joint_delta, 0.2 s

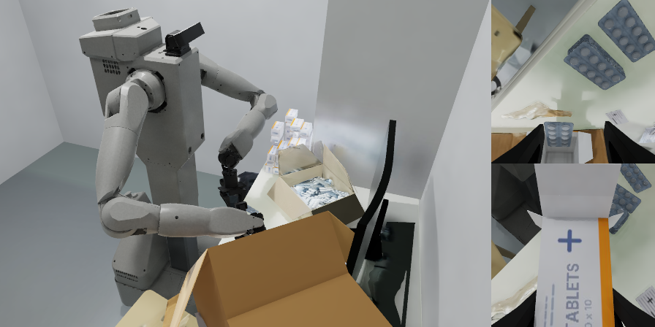R joints -31 -57 52 93 -8 17 86, 442 -235 96, -41 49 -77, 76 65 1, 51. L joints 57 26 -96 -115 -68 -38 66, 366 -122 111, 25 -26 -93, 72 69 0, 50. Camera 818 -1210 1134, -29 77 -56, 94 35 0

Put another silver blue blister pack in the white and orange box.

R500500500500500500500496 L489533503479529530538501
